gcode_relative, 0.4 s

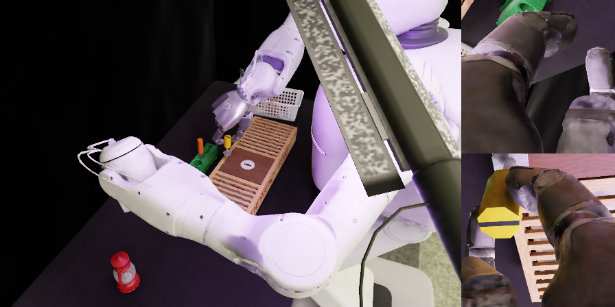R 412 26 155, 17 -18 -97, -81 -58 -3, 18, tips -45 -81 197, -44 -107 197, -26 -77 96, -5 -81 91, 14 -87 80. L 498 306 219, -6 -34 -94, 99 -17 0, 15, tips -40 83 193, -39 105 192, -22 72 103, -2 75 100, 16 82 88. Camera 82 756 804, 30 -69 -66, -91 -40 1

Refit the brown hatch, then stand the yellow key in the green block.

T1 G91 G1 X14.4 Y-3.1 Z1.2 A-0.3 B0.3 C-1.9 S0.0
T2 G91 G1 X0.0 Y0.0 Z0.0 A0.0 B0.0 C0.0 S17.1
